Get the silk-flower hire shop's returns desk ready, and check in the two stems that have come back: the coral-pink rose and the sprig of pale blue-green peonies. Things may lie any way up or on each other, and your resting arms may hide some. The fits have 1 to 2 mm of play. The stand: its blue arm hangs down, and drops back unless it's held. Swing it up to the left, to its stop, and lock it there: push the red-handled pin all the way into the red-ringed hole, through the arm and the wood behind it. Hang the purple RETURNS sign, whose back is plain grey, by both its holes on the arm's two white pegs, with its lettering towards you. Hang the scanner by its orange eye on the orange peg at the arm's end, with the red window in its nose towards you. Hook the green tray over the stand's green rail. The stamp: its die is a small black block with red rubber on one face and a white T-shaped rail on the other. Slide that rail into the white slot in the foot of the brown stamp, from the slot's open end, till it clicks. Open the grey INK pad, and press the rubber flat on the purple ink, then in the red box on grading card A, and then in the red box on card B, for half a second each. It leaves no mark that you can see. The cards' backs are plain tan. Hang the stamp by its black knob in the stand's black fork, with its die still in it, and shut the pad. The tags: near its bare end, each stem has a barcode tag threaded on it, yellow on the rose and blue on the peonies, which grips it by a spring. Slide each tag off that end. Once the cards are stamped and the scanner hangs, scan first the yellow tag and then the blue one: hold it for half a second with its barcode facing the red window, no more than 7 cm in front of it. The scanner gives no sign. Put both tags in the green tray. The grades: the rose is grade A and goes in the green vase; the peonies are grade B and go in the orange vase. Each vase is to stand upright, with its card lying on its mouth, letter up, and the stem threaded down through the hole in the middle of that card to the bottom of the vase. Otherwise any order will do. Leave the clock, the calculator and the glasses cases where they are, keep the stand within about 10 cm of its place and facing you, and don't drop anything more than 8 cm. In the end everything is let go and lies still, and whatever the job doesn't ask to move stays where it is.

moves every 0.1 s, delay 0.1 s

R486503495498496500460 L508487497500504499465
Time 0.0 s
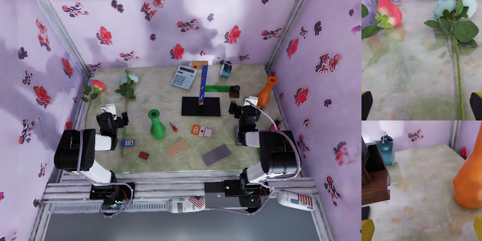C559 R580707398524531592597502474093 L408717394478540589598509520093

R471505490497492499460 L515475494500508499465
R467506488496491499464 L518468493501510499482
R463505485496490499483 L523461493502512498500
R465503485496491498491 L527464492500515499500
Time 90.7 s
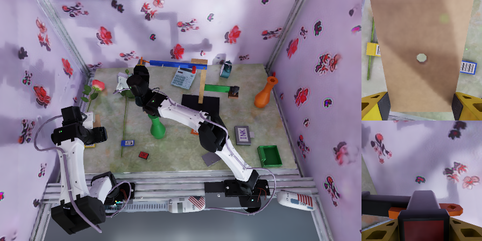C559 R451662414480510597520403514038 L404693348490590542598501522057

R494499502
R493505503500502500490
R492509504
R492511504
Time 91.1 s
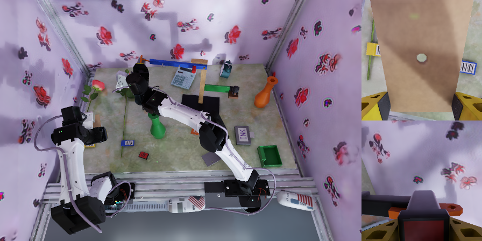C559 R452658414481510598521403514038 L404693348490590542598501522057

R491516504
R491515504
R491515504
R491515504
R491516504
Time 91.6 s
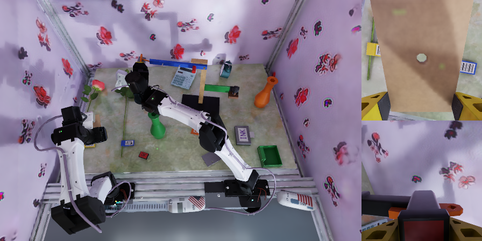C559 R452659415482510598520403514038 L404693348490590542598501522057

R491515503
R492510501
R493503499
R494499498501498502490
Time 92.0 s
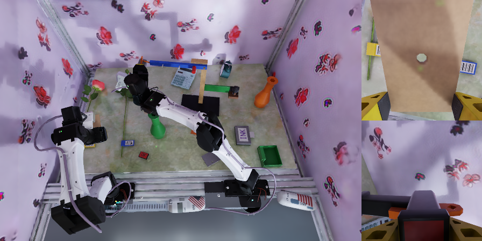C559 R451663416485511598519403514038 L404693348490590542598501522057

R494498498501498502490
R494498498501498502490
R494499498
R494499498
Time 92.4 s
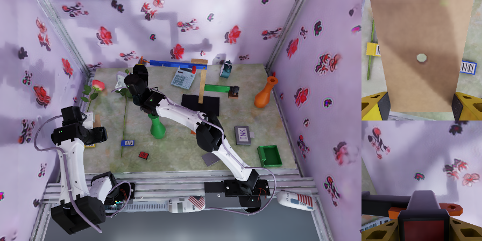C559 R451663416485510598520403513038 L404693348490590542598501522057

R496499498
R496499499
R497500499
R497500499
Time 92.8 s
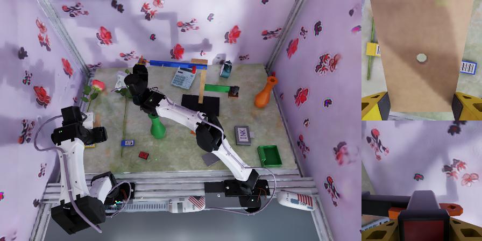C559 R451662416485509598521403512038 L404693348490590542598501522057

R497501499
R498501499
hold
hold
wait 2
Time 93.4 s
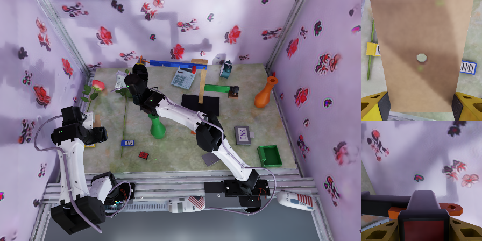C559 R451662416484509598521403513038 L404693348490590542598501522057

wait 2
R499501499499499499490
R498501499
R497502499
R497502498
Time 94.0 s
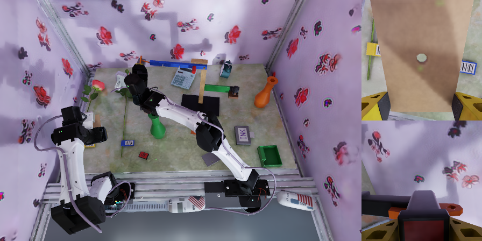C559 R450662416483509598521403513038 L404693348490590542598501522057

R497502499
R497502499
R498503499
R498504498
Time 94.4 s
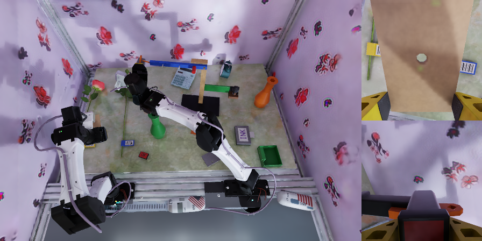C559 R450661416483509598522403512038 L404693348490590542598501522057

R498505498
R498505498
R498505498
R498504499
R498503499
R498501498
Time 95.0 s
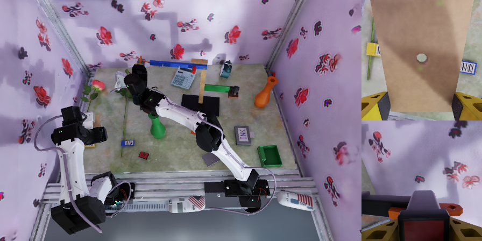C559 R450663416483510598520403513038 L404693348490590542598501522057

hold
hold
hold
hold
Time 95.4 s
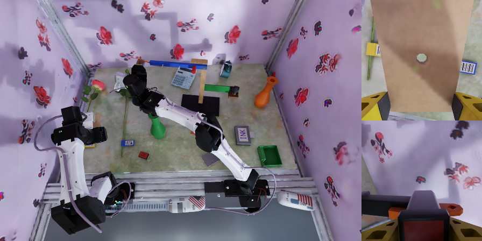C559 R449663415483510598520403514038 L404693348490590542598501522057

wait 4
R502499501
R503500501
R503500501
R504501501
R505501501
R505501501
R505499501
R505495501
R505495501
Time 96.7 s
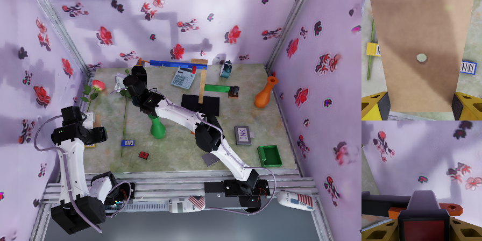C559 R449665415482512598519403515038 L404693348490590542598501522057

R505493500
R505490499
R505486499502500503490
R505483498502500503490
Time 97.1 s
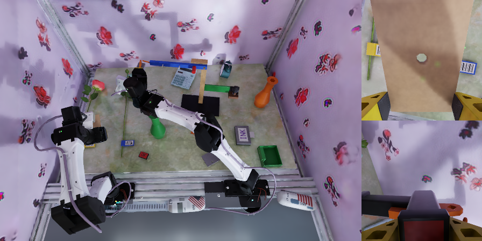C559 R449669415482513598517403516038 L404693348490590542598501522057

R506480497502500503490
R507479497502500503490
R507479497502500503490
R508478498503500504490
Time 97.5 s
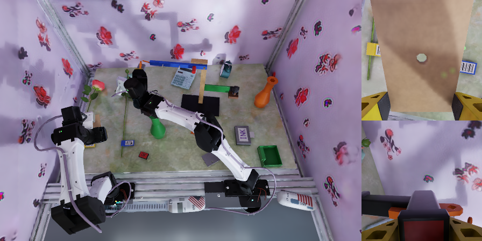C559 R449669415482514597516403517038 L404693348490590542598501522057

R508479498503500504490
R509479498503500504490
R509479498503500504490
R509478499503500504490
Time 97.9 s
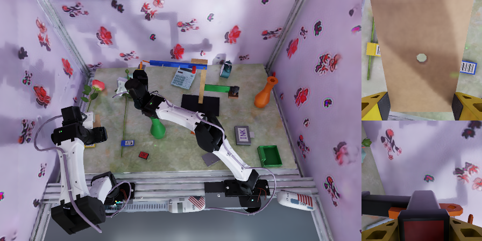C559 R450670414481514597517403517038 L404693348490590542598501522057

R508477500503501503490
R507477500503501503490
R507477500503501503490
R507477500503501503490
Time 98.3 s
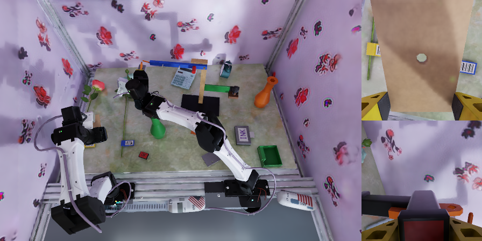C559 R450670414481513597517403516038 L404693348490590542598501522057

R507479500502501503490
R506484501
R504492501
R503496502
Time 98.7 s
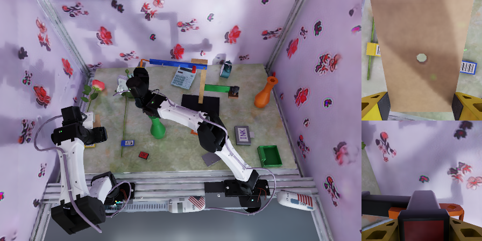C559 R451665414480511597519403515038 L404693348490590542598501522057

R503496502
R503496502
R503496501
R503496501
R503496501
R503496501
R503496501
R503496501
R503496501
R503496501
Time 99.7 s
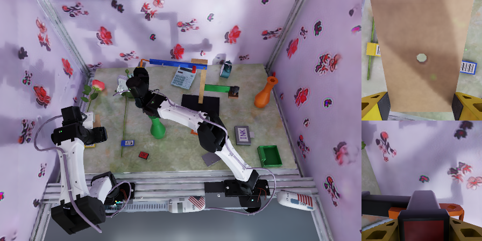C559 R451665414480512597519403516038 L404693348490590542598501522057

R502497501
R502496501
R502496501
R502497501
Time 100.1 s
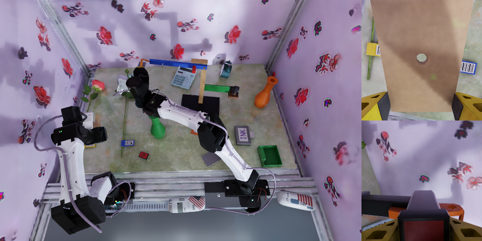C559 R451665414480512597518403516038 L404693348490590542598501522057

R500500500500500500490
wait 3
R499500500
R498499500
R496498500
R494498501
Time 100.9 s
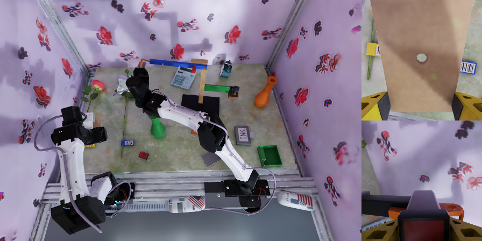C559 R451665414481513597517403517038 L404693348490590542598501522057

R493497503502501502490
R493498504502501503490
R491513504500501500490
R489526504498500497490
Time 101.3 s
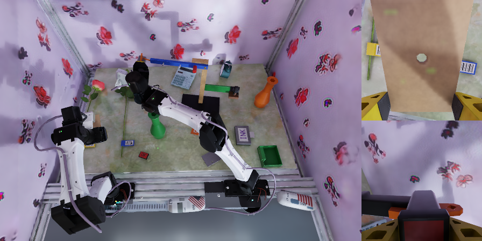C559 R452657414482509598522403513038 L404693348490590542598501522057

R489525504499500497490
R489525504
R489524504
R489525503
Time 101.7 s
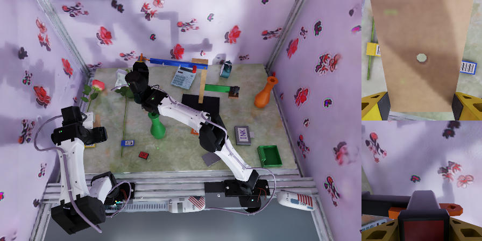C559 R452658414482509598521403513038 L404693348490590542598501522057

R490524504
R490524503
R490522503
R491520502
R492520500498498497490
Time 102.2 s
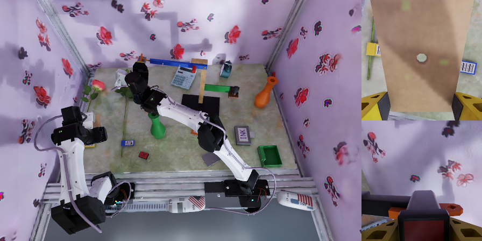C559 R452659416484507599524403511038 L404693348490590542598501522057

R492519499497497496490
R492518498496497496490
R492518498496497495490
R493517498496497496490
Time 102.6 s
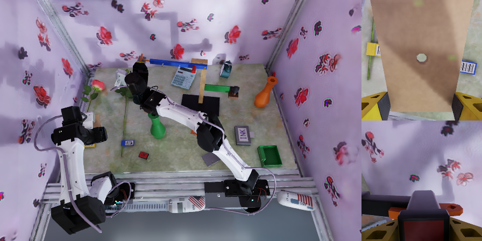C559 R451660416485507599523403511038 L404693348490590542598501522057

R495511497497497497490
R496506497498497498490
R496504497498497498490
R498504498498498498490
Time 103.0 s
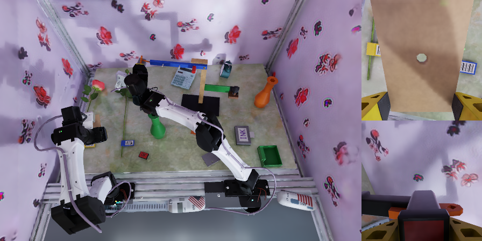C559 R450662416484509598521403512038 L404693348490590542598501522057

R499503498
hold
hold
R501498499
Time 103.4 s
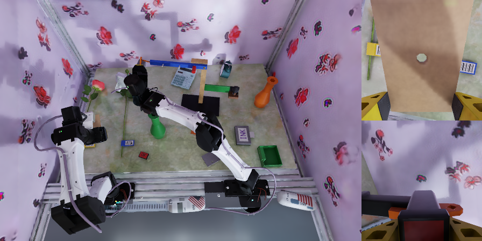C559 R450664416483511598519403514038 L404693348490590542598501522057

R501498500
R501498500
R501498500
R501498499
R501498500
R501497501
R501496501501501502490
R501496501
R501496500
R501496501
R500496500
R500496500
R501496500
R501496501
R502496500
R502496500
R503497500
R503497500
R504496499
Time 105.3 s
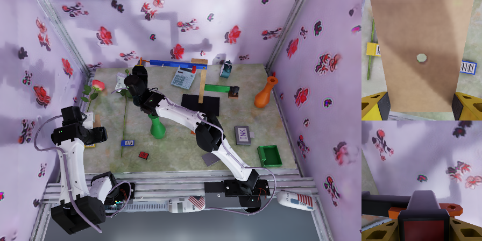C559 R450665416483512598518403515038 L404693348490590542598501522057

R504493499
R505490498502500503490
R506487498502500503490
R507484498502500504490
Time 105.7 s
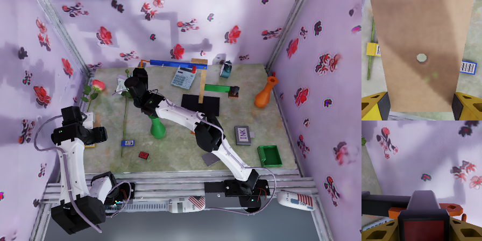C559 R450669416483513598517403516038 L404693348490590542598501522057

R508479498503500504490
R508475498503500505490
R508473497503500505490
R508471498504500505490
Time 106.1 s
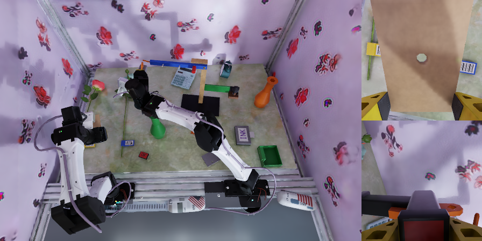C559 R450671416484514598516403517038 L404693348490590542598501522057

R508471498504500505490
R508472498504500505490
R507473498503500505490
R507475499503500504490
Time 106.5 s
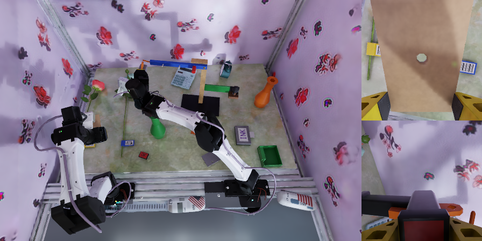C559 R451669415483513598517403516038 L404693348490590542598501522057

R504481500502500503490
R502492501
R502493501
R502493501
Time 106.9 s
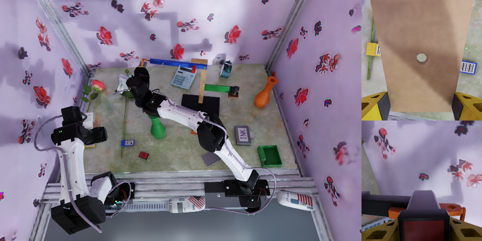C559 R452666415482512598519403515038 L404693348490590542598501522057

R502493501
R502493501
R502493501
R502494501
R502494501
R502494500
R502494500
R502494500
R501494500
R501494500
R501494500
R501494500
R501494500
R504495500
R506496500
R508497500
R511498499
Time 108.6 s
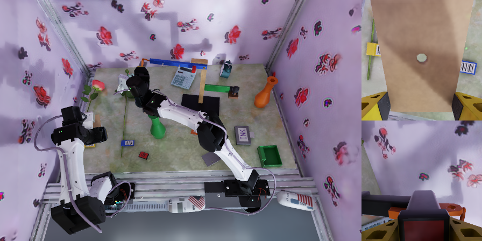C559 R452666415482512598518403516038 L404693348490590542598501522057

R513499499
R515499499502502502490
R515500501503503502490
R515500502503504502490
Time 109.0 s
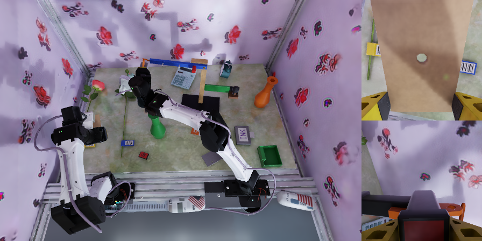C559 R454666414480513597517403517038 L404693348490590542598501522057

R513499503503504503490
R512499503502504503490
R512499503502504502490
R511499503502504502490
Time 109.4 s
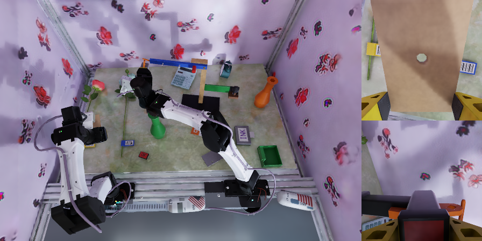C559 R454666413479513597517403517038 L404693348490590542598501522057

R511499504502505502490
R511499504502505502490
R510499504502505502490
R509498503502504502490
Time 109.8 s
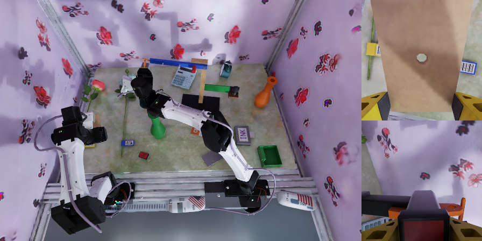C559 R455667414480512597518403516038 L404693348490590542598501522057

R507498502502504501490
R503500501
R496512499498499497490
R492519498497497495490
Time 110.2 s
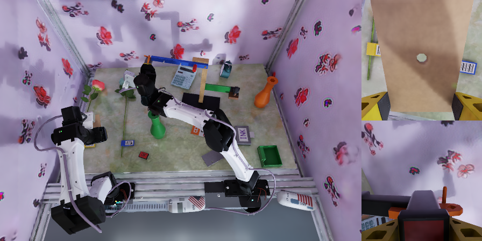C559 R459661415485507599524404511038 L404693348490590542598501522057

R492518498497497495490
R492516498497498496490
R492513498497498497490
R493513498498498497490
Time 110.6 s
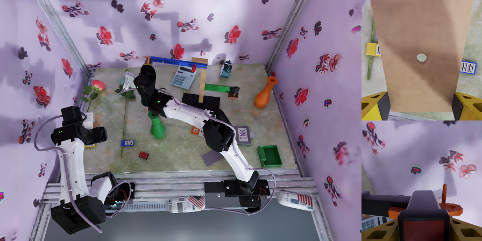C559 R459662415484508598523403511038 L404693348490590542598501522057

R493513498498498497490
R493513499498498497490
R494512499498498497490
R495512500498498497490
R495512500498499497490
R495512500498499497490
R496512501498499497490
R496511501498499497490
R496511501498499498490
R497508501
R498504500
R498502500
